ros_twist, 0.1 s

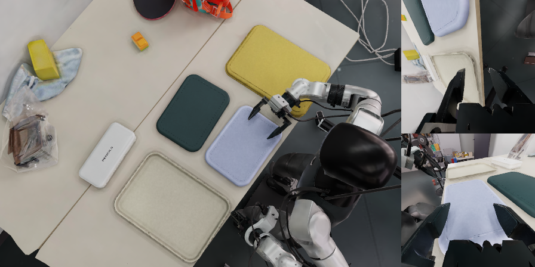R 216 -66 52, 22 95 -24, 96 -25 -12, 81. L 119 206 44, 60 -15 -79, -77 15 -62, 45. Camera 193 290 1217, 14 -19 -97, -82 -57 0

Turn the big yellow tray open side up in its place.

right_twist: {linear: {x: -0.023, y: -0.134, z: 0.013}, angular: {x: 0.19, y: 0.14, z: -0.30}}
right_gripper: {position: 0.083}
left_twist: {linear: {x: 0.037, y: -0.097, z: 0.015}, angular: {x: -0.42, y: -0.02, z: -0.35}}
left_gripper: {position: 0.044}
